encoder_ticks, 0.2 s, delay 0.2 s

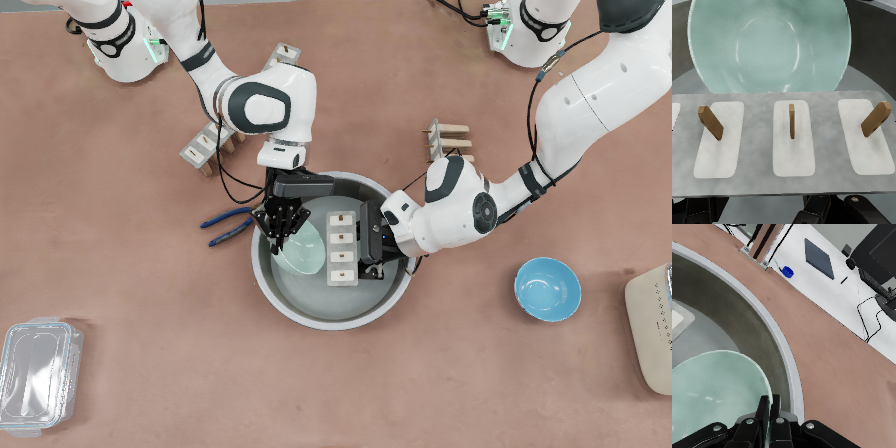R joints 51 31 -5 -111 -86 138 87, 566 -110 130, 80 -17 -57, 23 -79 57, 7. L joints 7 63 -48 -102 5 165 72, 558 35 34, -1 -67 -74, -100 2 0, 61. Camera 830 29 1042, -32 -2 -95, 2 100 -3
2625,2396,1995,781,1072,3616,3041,7,2133,2761,1501,889,2107,3930,2862,61

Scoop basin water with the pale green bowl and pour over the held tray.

2579,2291,1979,712,1048,3714,3158,0,2130,2766,1507,890,2109,3931,2863,21
